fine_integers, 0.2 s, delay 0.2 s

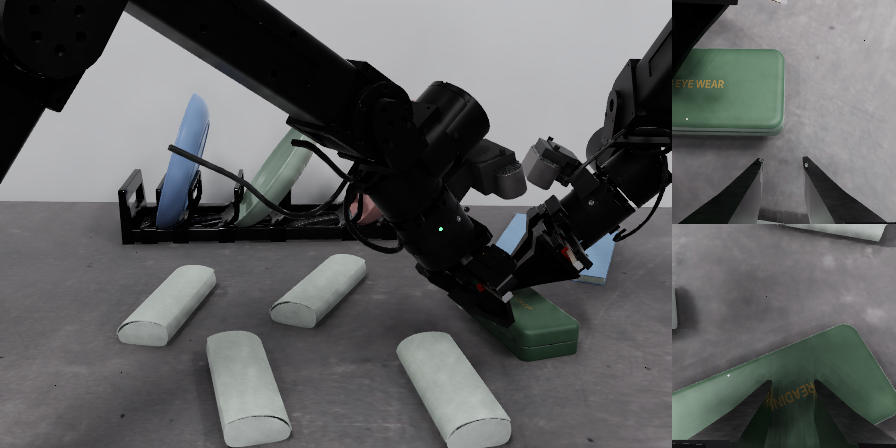R 436 -193 44, 6 71 -70, 100 -10 -1, 25. L 319 -155 61, 21 -57 -80, -94 -34 0, 25. Camera -339 -16 368, 95 1 -32, 1 -100 0
43640,-19281,4407,-18537,-16714,-7621,2462,31873,-15517,6099,21931,-15330,7435,2455

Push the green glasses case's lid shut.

43632,-19478,5242,-18570,-16709,-7541,2598,32115,-15843,7127,21726,-15189,7713,2550
